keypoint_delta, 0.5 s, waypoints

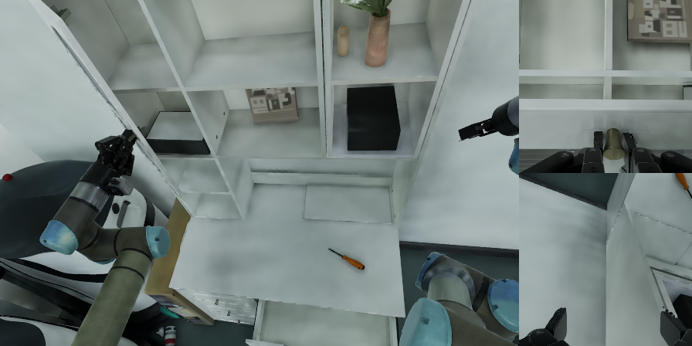R 453 709 586, -7 87 49, -98 1 -17, 87. L -459 561 588, 29 0 96, 0 100 -1, 21. Camera 1388, -15 79 59, 98 18 0

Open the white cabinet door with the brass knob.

L475500485505477499506519498
